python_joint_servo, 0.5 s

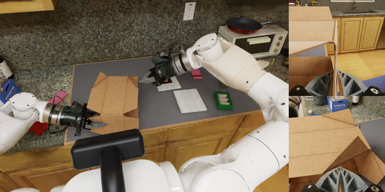R joints 40 -21 -34 -93 76 24 56, 474 -141 239, 29 79 -55, 94 -35 -1, 0. L joints 34 -29 -31 -95 -56 8 -74, 355 36 145, -20 -92 -33, -98 20 1, 3. Camera -118 -31 735, 71 -14 -69, -19 -98 0
right.servo_j([0.704, -0.370, -0.595, -1.616, 1.327, 0.411, 0.976])
right.gripper.move(0.000)
left.servo_j([0.599, -0.503, -0.538, -1.666, -0.986, 0.133, -1.291])
left.gripper.move(0.003)

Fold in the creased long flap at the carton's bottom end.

right.servo_j([0.809, -0.179, -0.582, -1.873, 1.302, 0.549, 0.909])
left.gripper.move(0.000)
